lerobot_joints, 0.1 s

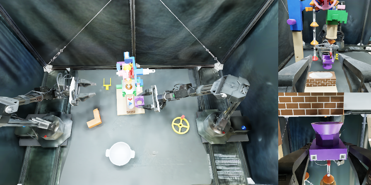R joints -33 11 47 133 49 24, 130 -29 115, -6 95 -30, -100 -7 -1, 56. L joints 71 -15 70 67 -87 -35, 148 205 243, 3 -98 19, -100 -2 5, 48. Camera -251 -6 1043, 43 -2 -90, -2 -100 2
{"right_j1.pos": -32.8, "right_j2.pos": 11.0, "right_j3.pos": 47.4, "right_j4.pos": 132.5, "right_j5.pos": 48.7, "right_j6.pos": 23.5, "right_grip.pos": 92, "left_j1.pos": 70.8, "left_j2.pos": -14.7, "left_j3.pos": 70.3, "left_j4.pos": 66.9, "left_j5.pos": -86.9, "left_j6.pos": -34.8, "left_grip.pos": 79}

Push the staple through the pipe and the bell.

{"right_j1.pos": -28.8, "right_j2.pos": 13.9, "right_j3.pos": 43.1, "right_j4.pos": 137.7, "right_j5.pos": 47.4, "right_j6.pos": 21.9, "right_grip.pos": 72, "left_j1.pos": 70.8, "left_j2.pos": -14.7, "left_j3.pos": 70.3, "left_j4.pos": 66.9, "left_j5.pos": -86.9, "left_j6.pos": -34.8, "left_grip.pos": 80}
